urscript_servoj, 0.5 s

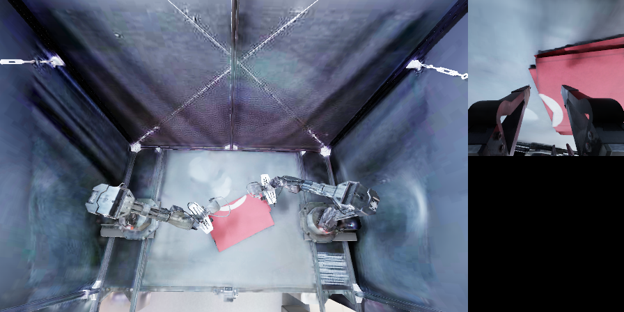R joints -32 -4 45 28 30 -69, 136 -151 55, -2 42 -91, -97 -24 -9, 39. L joints -9 4 37 33 41 -71, 19 114 58, 33 -26 -91, 78 62 11, 38. Camera -172 5 1140, 44 -2 -90, 1 -100 3
servoj([-0.5623, -0.0664, 0.7781, 0.4970, 0.5301, -1.2096]) # right
rq_move(94) # right
servoj([-0.1518, 0.0629, 0.6506, 0.5805, 0.7243, -1.2322]) # left
rq_move(101) # left

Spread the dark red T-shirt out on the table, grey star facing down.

servoj([-0.5659, 0.0223, 0.8129, 0.6408, 0.4218, -1.3599]) # right
rq_move(100) # right
servoj([-0.1537, 0.1358, 0.6846, 0.6764, 0.6283, -1.3402]) # left
rq_move(102) # left
